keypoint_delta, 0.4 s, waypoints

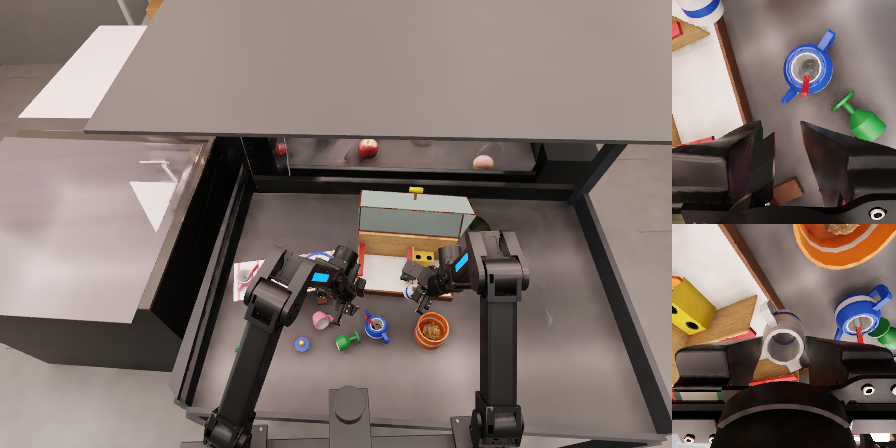R 219 1074 501, -36 89 28, -52 6 -85, 43. L 42 1039 454, 39 92 10, -37 25 -89, 31. Camera 1219, -2 82 57, 100 2 0

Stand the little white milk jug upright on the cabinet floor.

R514523556529525443572522459 L527546519479496455473521451
